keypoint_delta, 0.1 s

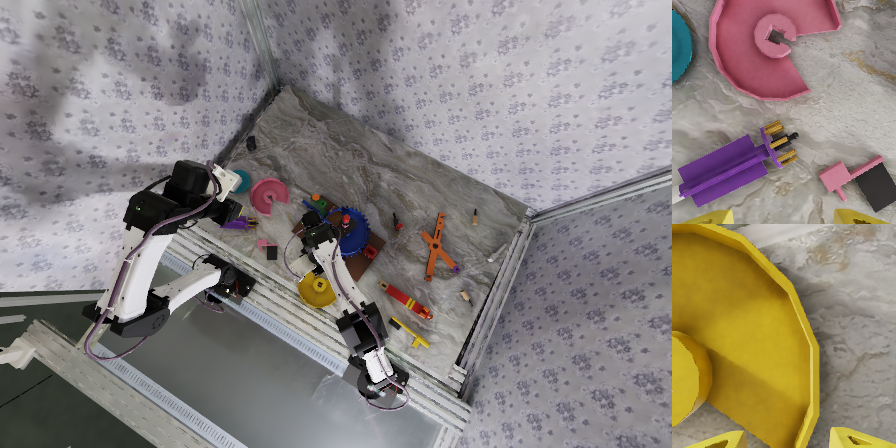R -84 877 55, -28 91 -30, -67 3 74, 27. L -295 690 216, 18 92 34, 88 0 -48, 32. Camera 942, 0 97 23, 100 0 0

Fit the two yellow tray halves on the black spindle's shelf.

R487520498498502505493499512 L500500500496500502504500498
